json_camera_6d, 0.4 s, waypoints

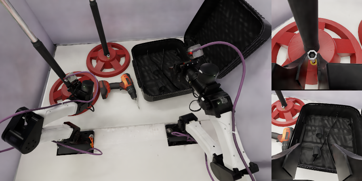R 190 -110 675, -34 -70 63, 94 -31 15, 67. L -371 -18 888, -70 -48 52, 69 -62 36, 18. Camera 870, -2 -49 -87
{"right": {"position": [0.190, -0.110, 0.675], "rotation": [-0.091, -0.644, -0.760, 0.937, -0.313, 0.154], "gripper": 0.067}, "left": {"position": [-0.371, -0.018, 0.888], "rotation": [-0.152, -0.618, -0.771, 0.694, -0.623, 0.362], "gripper": 0.018}}

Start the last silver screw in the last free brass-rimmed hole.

{"right": {"position": [0.190, -0.110, 0.675], "rotation": [-0.088, -0.646, -0.759, 0.937, -0.312, 0.157], "gripper": 0.068}, "left": {"position": [-0.371, -0.013, 0.897], "rotation": [-0.155, -0.615, -0.773, 0.691, -0.627, 0.360], "gripper": 0.000}}
